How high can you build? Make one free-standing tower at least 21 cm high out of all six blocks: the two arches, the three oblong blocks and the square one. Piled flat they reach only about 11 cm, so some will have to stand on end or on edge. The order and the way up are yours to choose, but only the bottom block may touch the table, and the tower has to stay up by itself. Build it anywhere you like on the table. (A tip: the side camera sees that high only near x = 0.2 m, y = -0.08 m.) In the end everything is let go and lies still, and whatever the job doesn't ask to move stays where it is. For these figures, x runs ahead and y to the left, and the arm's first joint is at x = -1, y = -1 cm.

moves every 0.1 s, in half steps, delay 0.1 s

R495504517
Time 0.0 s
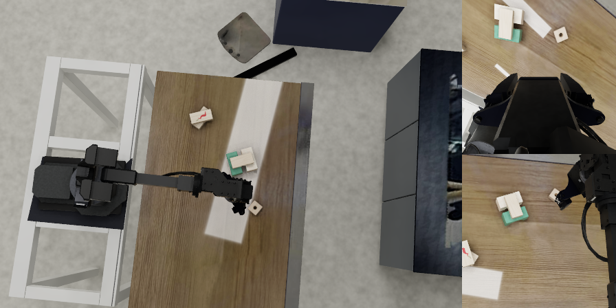C580 R501791276496600503456495590056

R487514540501500502495
R474528571501504502500
R463540602499502504500
R455552629498502506500
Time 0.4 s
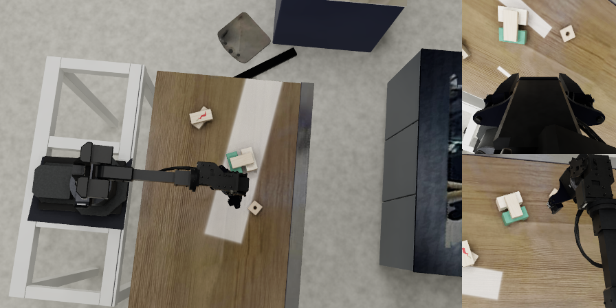C580 R498796285495600503463496593052

R451556638498504506500
R446566639496504505500
R446570639495504503500
R446574632494502498500
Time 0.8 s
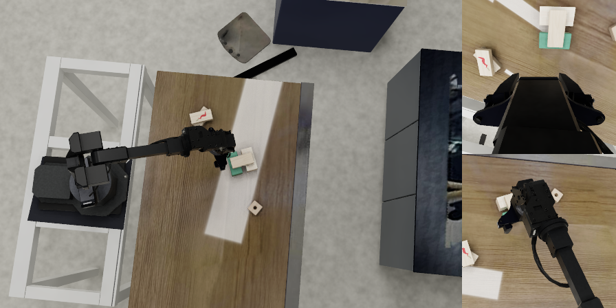C580 R490806310496600502474497596052

R446576626493500494500
R453570599492496498500
R459562572494492500500
R475546539496494501500
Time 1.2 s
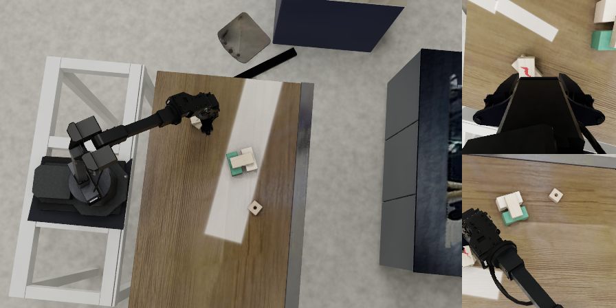C580 R484816328501600502478498597052

R483532516495494503500
R490520506495496503500
R491514502
R491512502
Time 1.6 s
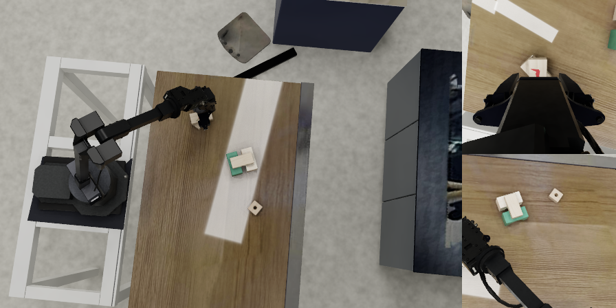C580 R483820331502600501477499597052

R491512502
R491512502
R491512502
R493508502
R498504501
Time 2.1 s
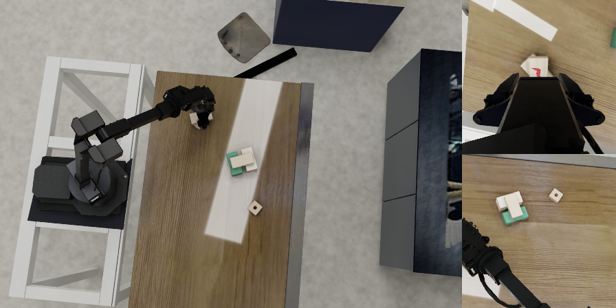C580 R482821331501600500476500597052

hold
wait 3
R501514498
R501530496504500501500
R499534496
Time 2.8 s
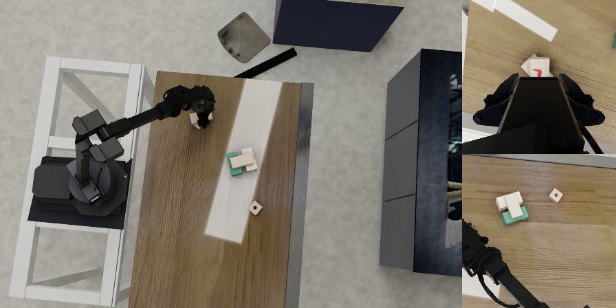C580 R482824332502600500475500597052

R498532493
R499522496
R497514495
R499506498499502502460
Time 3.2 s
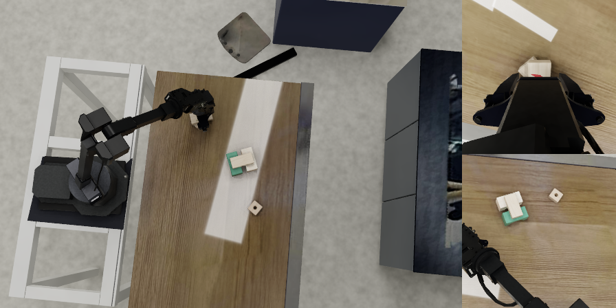C580 R482828331501600500475500597052

R501502498499502502460
R501500498501502502462
R501500498502502501474
R502498499502502501474
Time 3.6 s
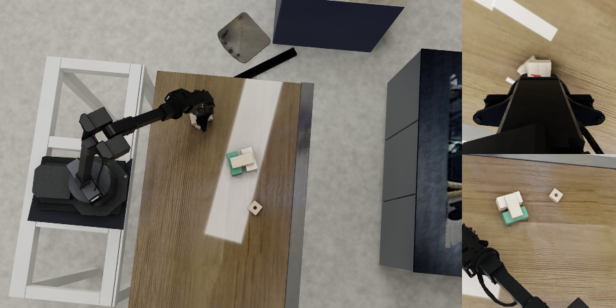C580 R482829331501600500475500597027

R501500498500500500474
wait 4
R504486501
R508470500503500497490
R518458482502496499490
R527450462504494501490
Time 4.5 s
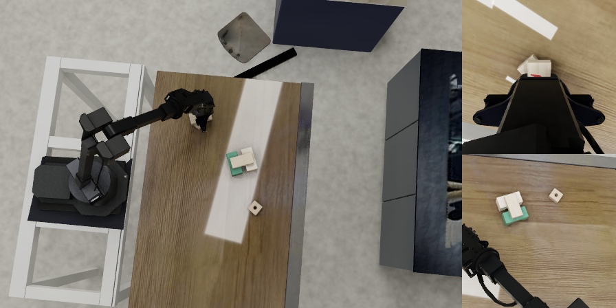C580 R481827330498600499472500596027

R551442429506492500490
R567442403506488500490
R573460383506486502490
R572476379506484502490
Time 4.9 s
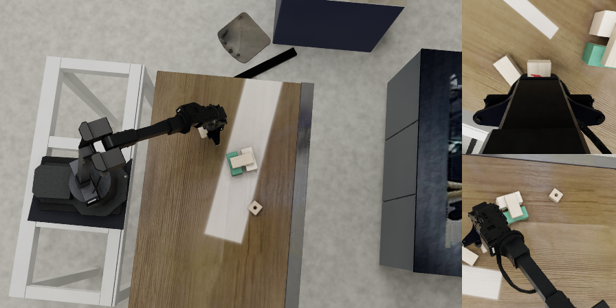C580 R490819318496600502460497591027

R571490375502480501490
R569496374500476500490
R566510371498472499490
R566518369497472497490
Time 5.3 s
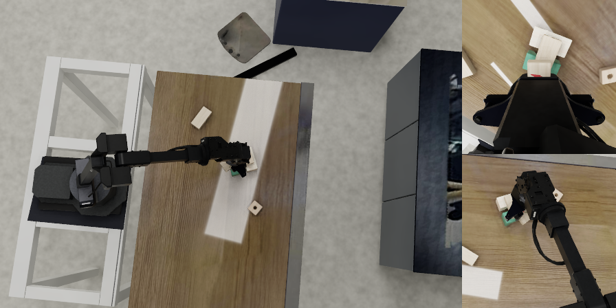C580 R504815297498600504440496580027

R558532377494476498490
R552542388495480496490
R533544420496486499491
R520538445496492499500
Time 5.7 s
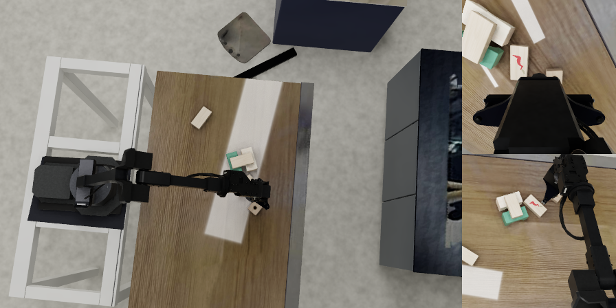C580 R515821276500600501426499567000

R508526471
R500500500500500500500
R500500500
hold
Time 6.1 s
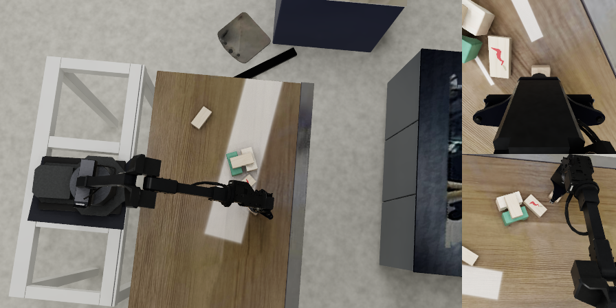C580 R517825272500600500424500565000

hold
R490492514498500499540
R481484530499500498540
R467480545498506499533
R460472553495512503513
R467486551496514499500
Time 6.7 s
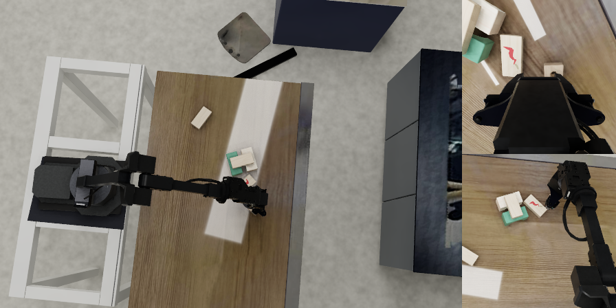C580 R511824277497600500429498570042

R476504541500518492500
R487510523502512492500
R493506510
R501500504
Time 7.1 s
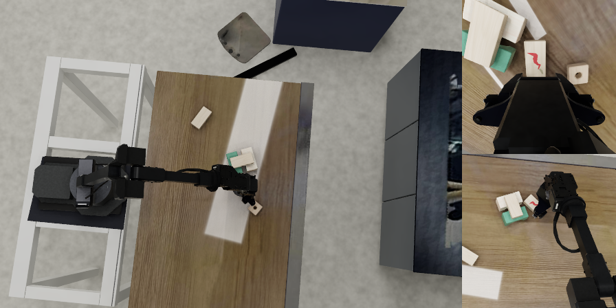C580 R507826281499600499434500575042

R501498504
R501496504
R503494503
R501494504
R501496504
R501496504
R501496502
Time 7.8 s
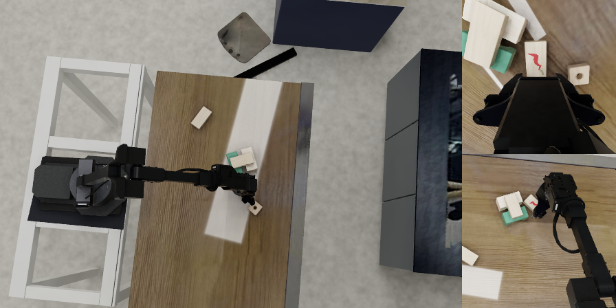C580 R507826282500600499434500575042

hold
hold
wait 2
R498518499499500502500
R498536501499502504500
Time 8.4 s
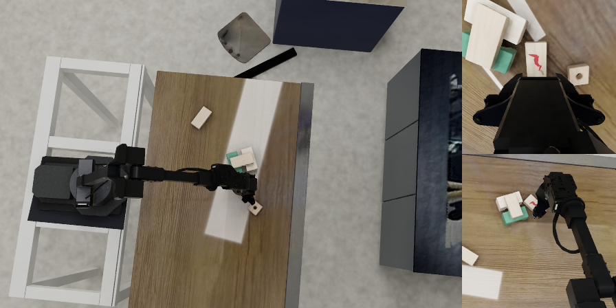C580 R507826282501600499434501576042

R496540501
R496538501
R494528500
R496518501
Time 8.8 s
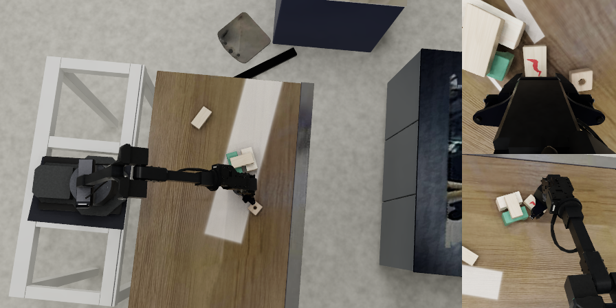C580 R508830282501600499435501576042

R498512501499500502460
R498512499499500502460
R496510499499498502471
R496510499499498504474
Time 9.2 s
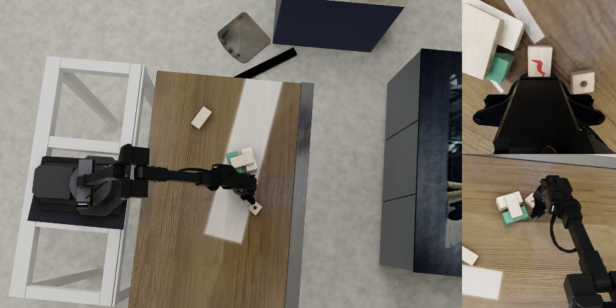C580 R508831282502600499435502576027

R496510499499498504474
R496510499501500504474
R496508499
R498508499
R498506499
R498506499
R498506499
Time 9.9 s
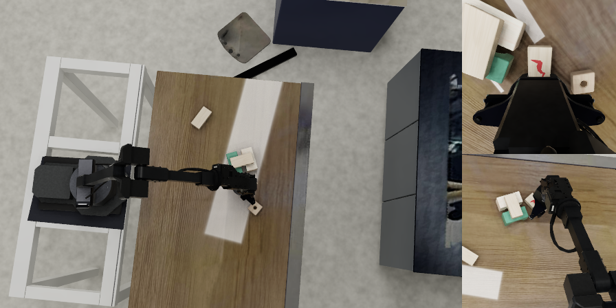C580 R508831282501600499435501576027

R498504499
R498504499
hold
R498504499
hold
R502480494501498498490
R508458488
R513442477502494499490
R517426469506490500490
R531440442503486497490
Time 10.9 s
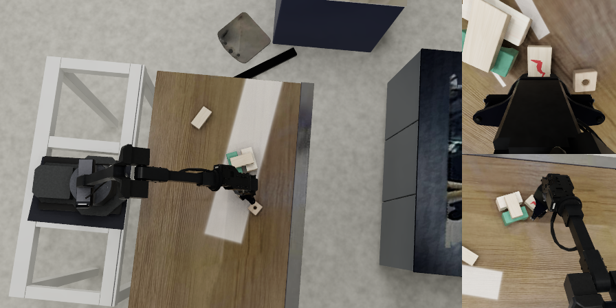C580 R507827281494600502430495572027

R537464419498482493490
R536482425494490490490
R525500443494496492490
R516500465494498492490
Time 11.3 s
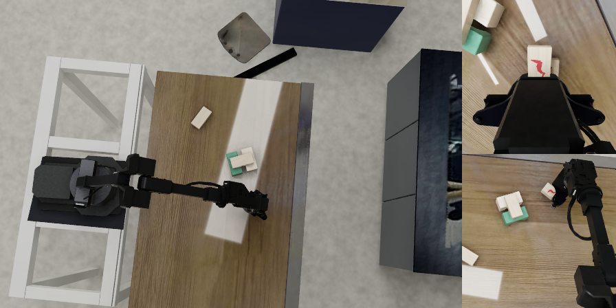C580 R513825270497600501424497565027

R509494482495500495490
R507486490495500495490
R507482491498500493490
R508480492498500493490
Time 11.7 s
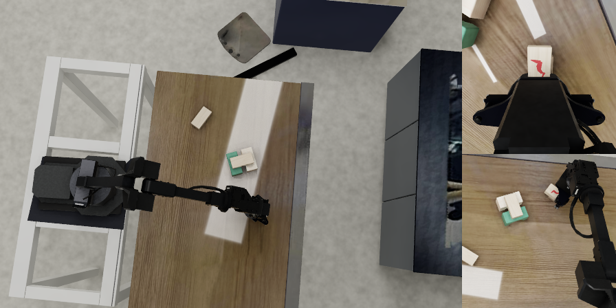C580 R513826269497600500424498565027

R507480491498500493490
R507480491497500495490
R508478494498500493490
R506484493
R502488494
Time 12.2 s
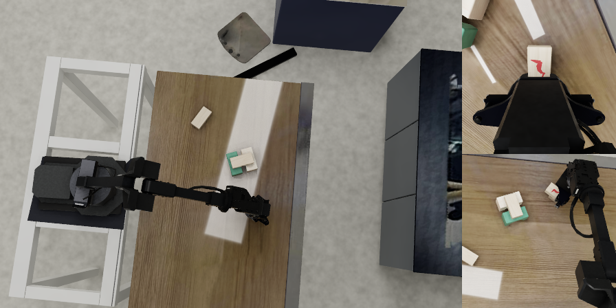C580 R514826268498600500424498565027

R501492496
R501494498
R502496501
R502496501
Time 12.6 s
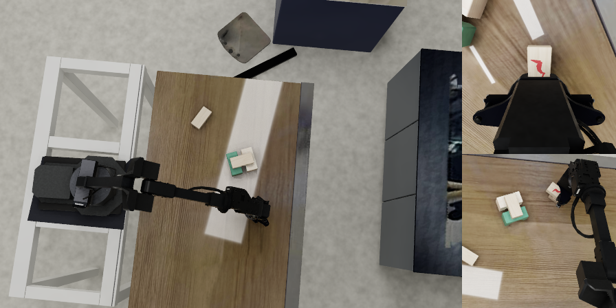C580 R514826268499600500424499565027

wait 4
R495514503501502502490
R492526506503504505490
R495522509
R498520514501498502490
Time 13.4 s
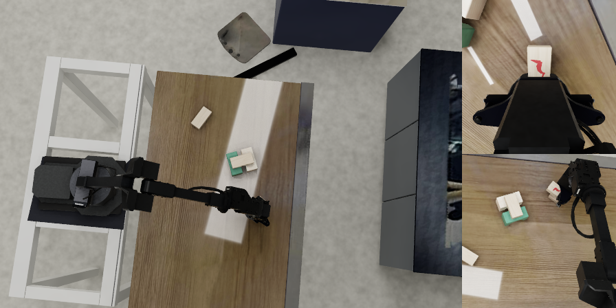C580 R515825268500600500424501565027

R499514512
R497514510
R496512505501500502525
R496510505501500502525
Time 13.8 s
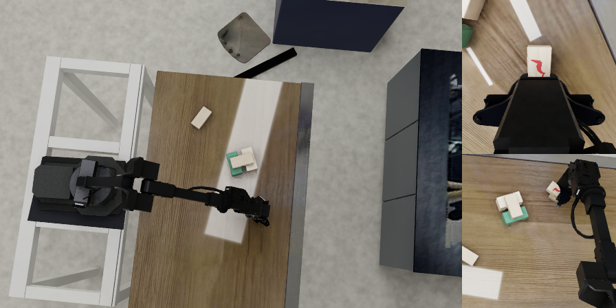C580 R515826268501600499424501565028

R496512505501502502521
R496510505
R496508505
R499506504
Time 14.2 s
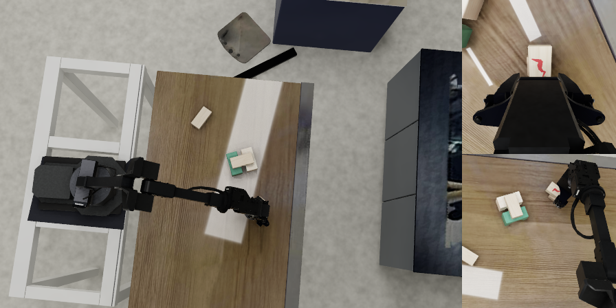C580 R514827268501600500424501566050

R501504502
hold
hold
hold
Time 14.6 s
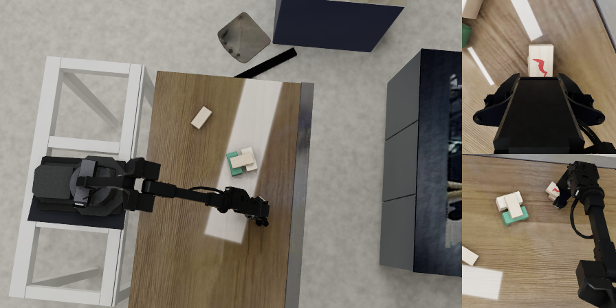C580 R514828268500600500425500566050

hold
R504480501498498499500
R506458500497500497500
R499442527496512499500
R494432550496522501500
R486436585495536503500
R479448610495548505500
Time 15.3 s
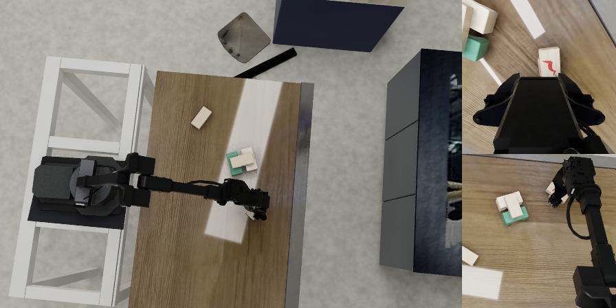C580 R513819276497600498440499580050

R478468623499548498500
R481484626503546490500
R484500593505530491500
R487510561504514495500
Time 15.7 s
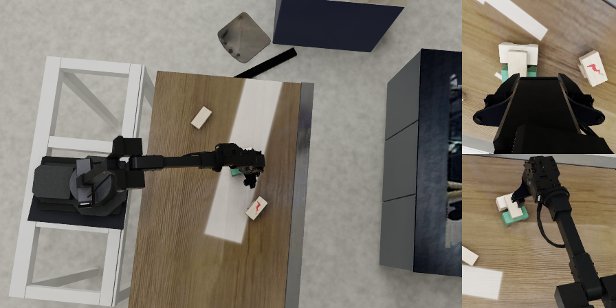C580 R509816298499600499469501595050

R492514529501506498500
R497514512
R498508501
R498502501
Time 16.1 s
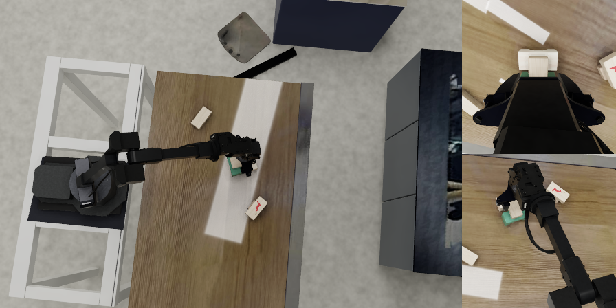C580 R509818301501600500472501596050

hold
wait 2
R498512499502502501500
R498528499
R498530499
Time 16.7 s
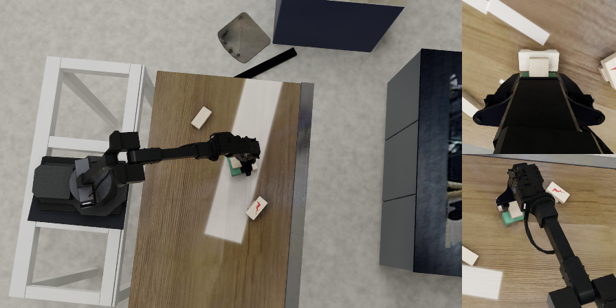C580 R509820301502600500472500596050

R496532499
R496524499
R496514499
R498508499501502502460
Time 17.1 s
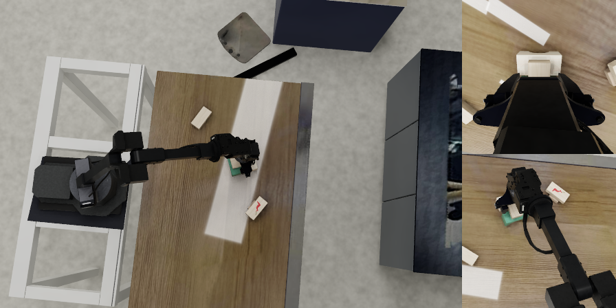C580 R509823301501600500472500596050

R498506499499500502460
R498506499499500502463
R498504499499500502474
R499504498499502502474
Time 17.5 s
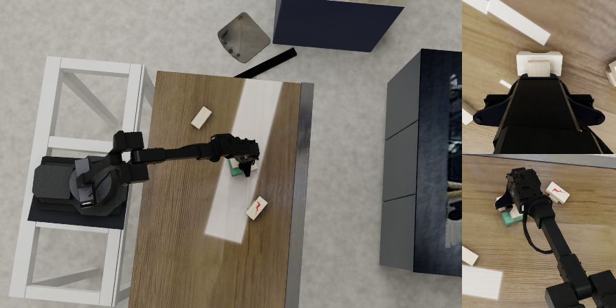C580 R509824301501600500473500596027

R498502499499500502475
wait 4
R504486493501498498490
R510470486501498496490
R516460467505488497490
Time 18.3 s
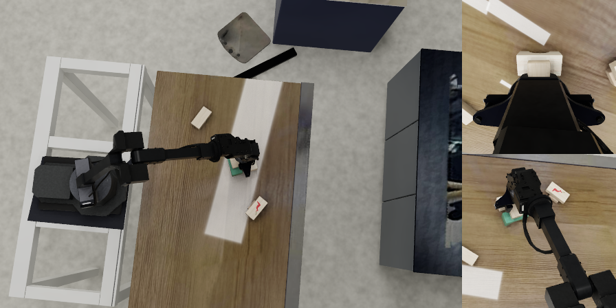C580 R508824301500600500472500596026

R523450448509478498490
R530464417508464500490
R534476389506452500490
R532488378499452498490
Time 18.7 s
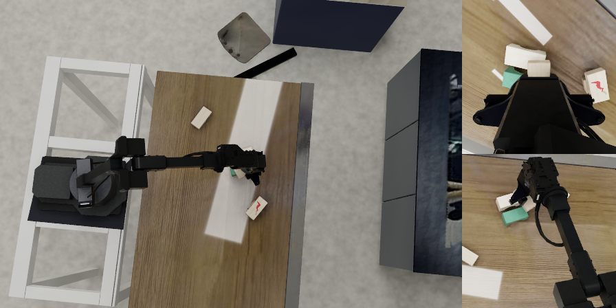C580 R513817290499600504442496581026

R527502375493456496490
R518510405493472496490
R512514435495486496490
R506512464497494497490
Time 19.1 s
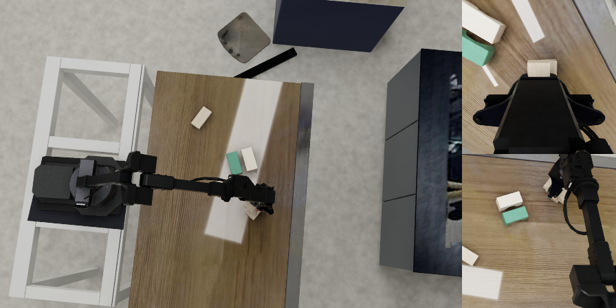C580 R517819273499600500425499566026

R502508484
R500500492
R500496492
R503494490
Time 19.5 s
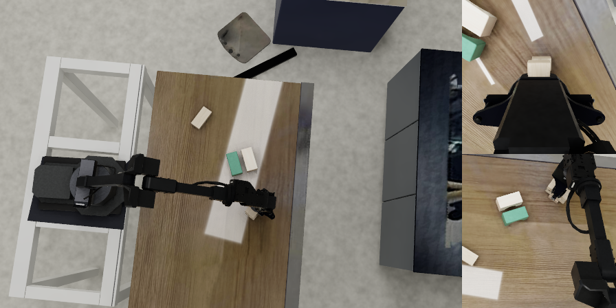C580 R517821272500600500424500565026

R503494490
R502494492
R502494492
R500494494
R502496494
R501496498
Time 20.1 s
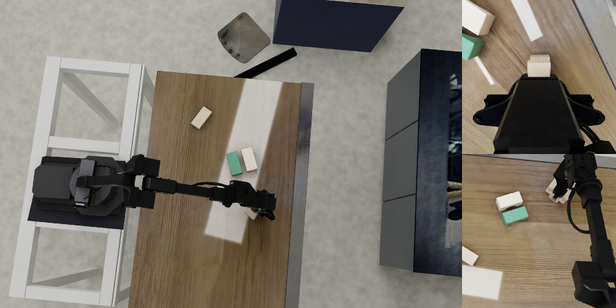C580 R517821271500600499424500565026

hold
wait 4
R499510502502500501490
R499520504504500501490
R496520505
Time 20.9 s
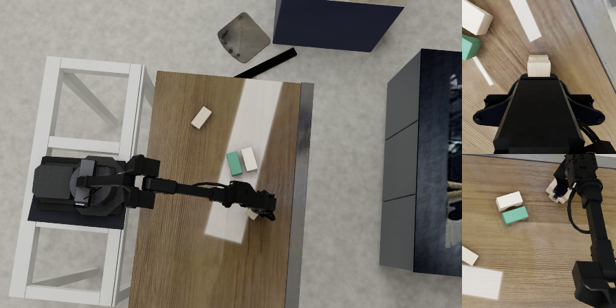C580 R518821271501600499424501565027

R498518501
R498516501
R498512501
R497508503501502502525
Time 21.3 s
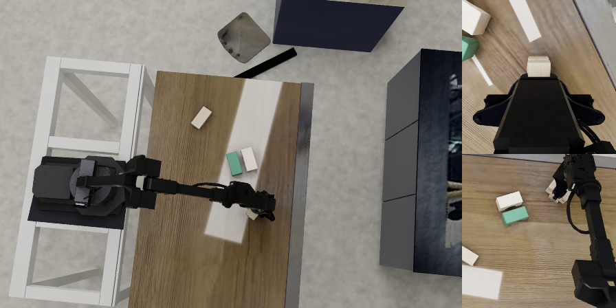C580 R518823271501600499424501565027

R498504501501502502525
R498504501501502502520
R498506501
R498504501
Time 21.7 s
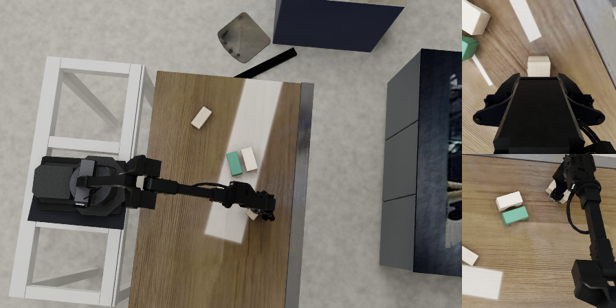C580 R518824271501600499424501565049

R498504501
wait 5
R505480505499496498500
R507462510497492495500
R502452530492480498500
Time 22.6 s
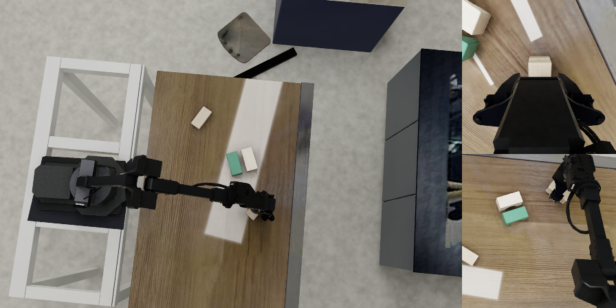C580 R517824271499600500424499565049

R499446548489466501500
R494454573482446503486
R491468597478428504486
R490482603476422504491
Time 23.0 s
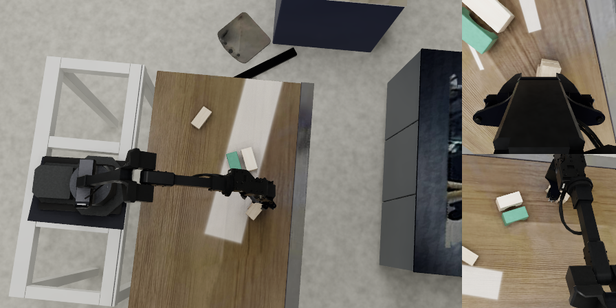C580 R517817280499599489408503539037

R490488603474420503500
R488494601475424501500
R488498603475428501500
R488514586481444501500
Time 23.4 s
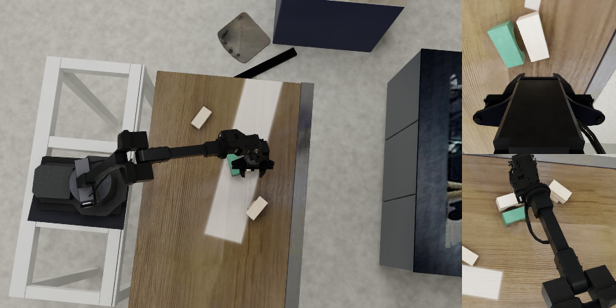C580 R514817296504596471401501489036

R490524566487462501500
R492524535491480502500
R495516519496488501500
R498516508498496499500
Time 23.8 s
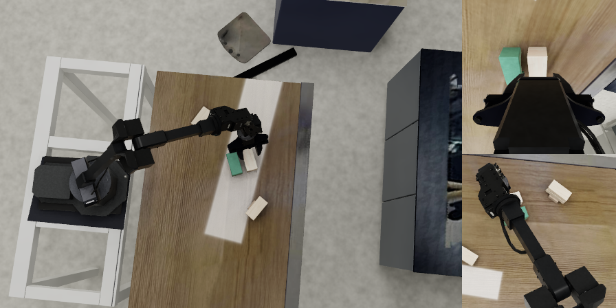C580 R513819305509594468404500474036

R499514504
R499512502
R499512502
R499508502
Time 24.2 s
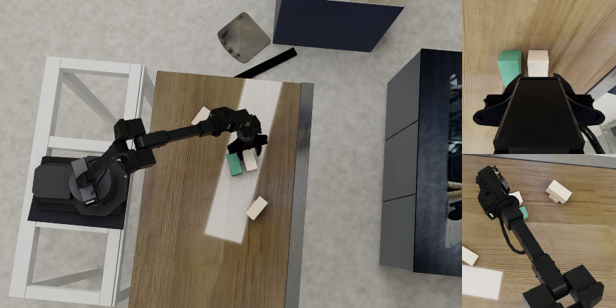C580 R513822305509594468404500473036

R499502504
R499502504
hold
R499500504
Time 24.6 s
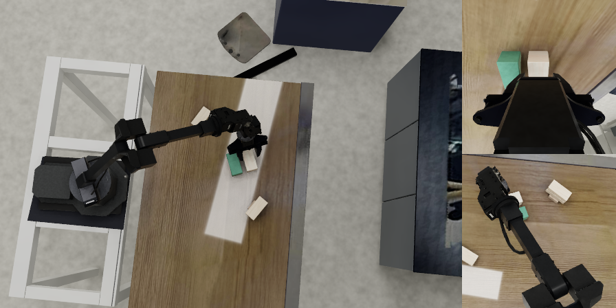C580 R513822305510594467404500473036

hold
hold
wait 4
R502506501
R502514501
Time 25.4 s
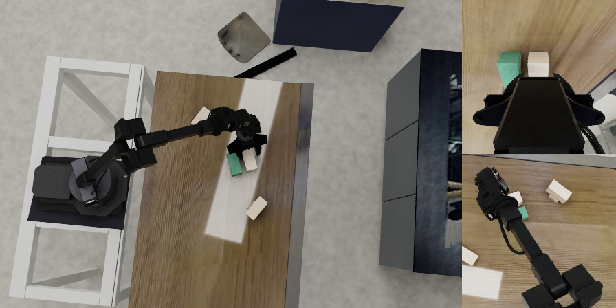C580 R513822305510594467404500472036

R498520499500502500500
R496524501
R498522501
R498522499
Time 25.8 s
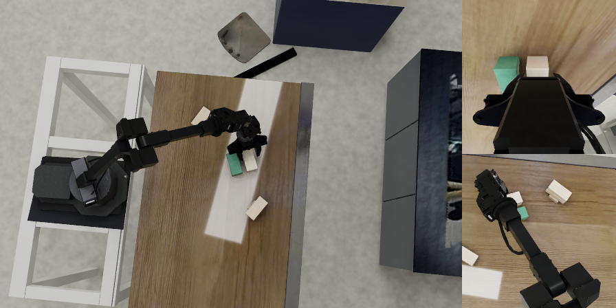C580 R513826305510594467404501473036

R498516499
R499512498
R499506498499500502464
R498504499498500501464
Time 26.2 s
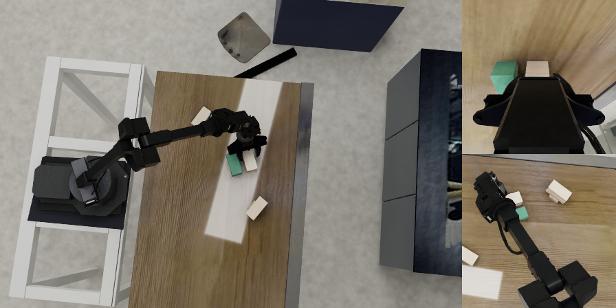C580 R513828305510594467404501473028

R498504499498500501473
R498504499499500502473
R498502499500502500473
hold
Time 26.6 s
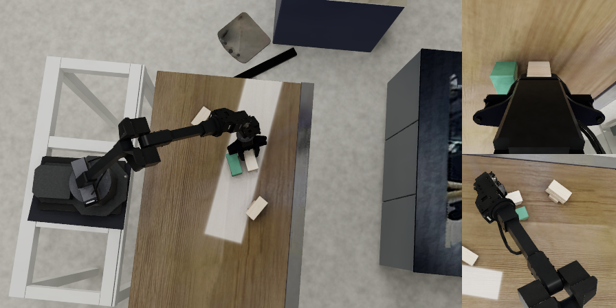C580 R513828305511594467404501473028

hold
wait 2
R504484495504500499490
R508466492507502498490
R516442480522510496490
